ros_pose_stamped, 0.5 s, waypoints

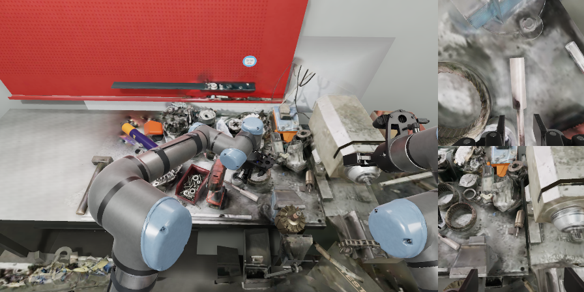R 375 -412 441, 51 -1 -86, 1 -100 1, 87. L 531 -125 110, -2 -3 -100, -83 56 0, 33. Camera -52 -24 959, 67 3 -74, 5 -100 1
right_pose: {position: {x: 0.3747, y: -0.4121, z: 0.4408}, orientation: {x: 0.964, y: 0.006, z: 0.265, w: 0.006}}
right_gripper: {position: 0.0870}
left_pose: {position: {x: 0.5312, y: -0.1251, z: 0.1104}, orientation: {x: 0.468, y: -0.884, z: 0.010, w: 0.017}}
left_gripper: {position: 0.0333}

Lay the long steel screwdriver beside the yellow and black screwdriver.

right_gripper: {position: 0.0871}
left_pose: {position: {x: 0.5267, y: -0.1218, z: 0.0536}, orientation: {x: 0.492, y: -0.870, z: 0.012, w: 0.024}}
